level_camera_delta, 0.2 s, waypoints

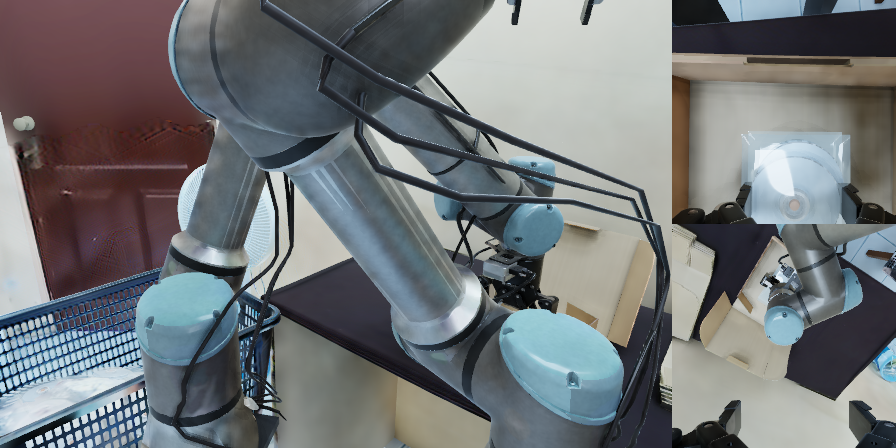R 301 -61 729, 9 88 46, -97 -1 22, 87. L 317 463 757, 0 100 0, -66 0 75, 71. Camera 498, 0 31 95, 100 0 0

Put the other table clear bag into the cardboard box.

R500500500 L500508500500500500516
